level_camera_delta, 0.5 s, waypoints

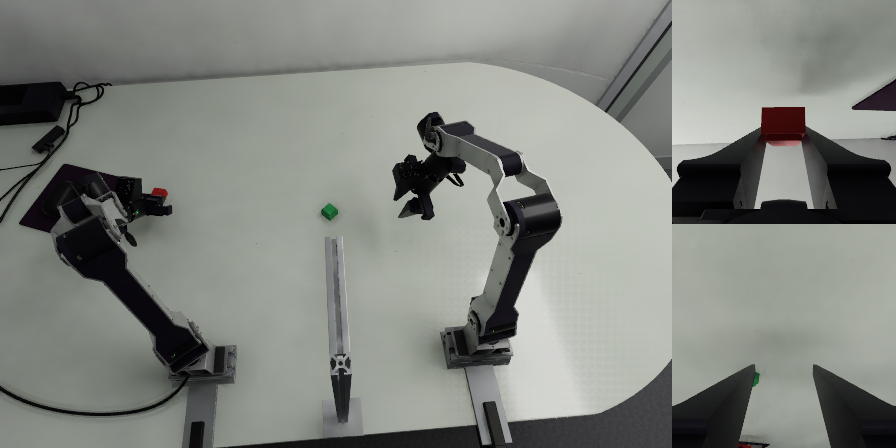R 136 812 524, -42 91 -6, 15 0 -99, 48. L -479 863 589, 12 67 73, -99 -1 17, 31. Camera 913, -2 86 51, 100 2 0

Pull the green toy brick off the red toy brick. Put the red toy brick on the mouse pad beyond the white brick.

R501499499499501500501 L365500521501478500469
